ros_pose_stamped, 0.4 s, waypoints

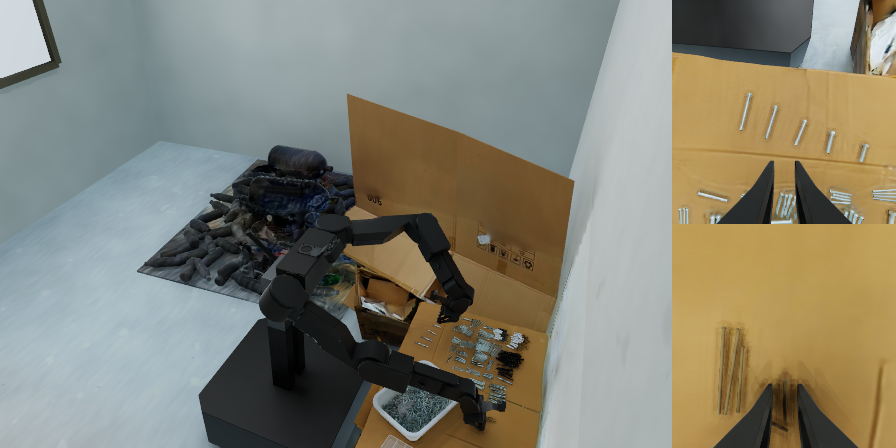R 689 -102 20, 41 7 -91, 17 -98 1, 18. L 449 243 106, -47 -4 -88, -9 100 0, 15. Camera 663 -1256 1546, -34 76 -56, 91 41 0
right_pose: {position: {x: 0.6887, y: -0.1020, z: 0.0200}, orientation: {x: -0.973, y: -0.086, z: -0.213, w: 0.015}}
right_gripper: {position: 0.0183}
left_pose: {position: {x: 0.4495, y: 0.2428, z: 0.1060}, orientation: {x: 0.045, y: -0.969, z: 0.011, w: 0.242}}
left_gripper: {position: 0.0153}

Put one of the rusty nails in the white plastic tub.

right_pose: {position: {x: 0.6854, y: -0.1011, z: 0.0140}, orientation: {x: -0.974, y: -0.088, z: -0.207, w: 0.015}}
right_gripper: {position: 0.0024}
left_pose: {position: {x: 0.4496, y: 0.2430, z: 0.1058}, orientation: {x: 0.044, y: -0.969, z: 0.013, w: 0.242}}
left_gripper: {position: 0.0159}
